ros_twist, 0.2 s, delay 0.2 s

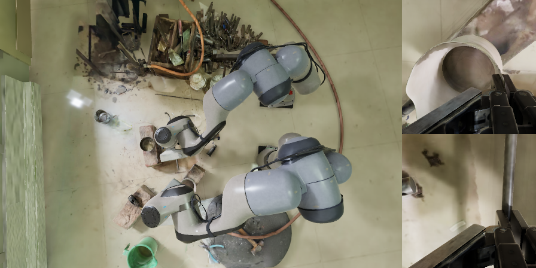R 576 149 57, 3 3 -100, 96 26 3, 9. L 502 384 208, -14 -7 -99, 96 23 -16, 5. Camera 408 217 1141, 1 -12 -99, -100 -7 0

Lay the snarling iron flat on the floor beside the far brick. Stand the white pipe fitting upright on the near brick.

right_twist: {linear: {x: 0.001, y: 0.000, z: -0.035}, angular: {x: 0.02, y: -0.01, z: 0.00}}
right_gripper: {position: 0.000}
left_twist: {linear: {x: 0.001, y: 0.000, z: -0.032}, angular: {x: 0.02, y: 0.00, z: 0.00}}
left_gripper: {position: 0.000}
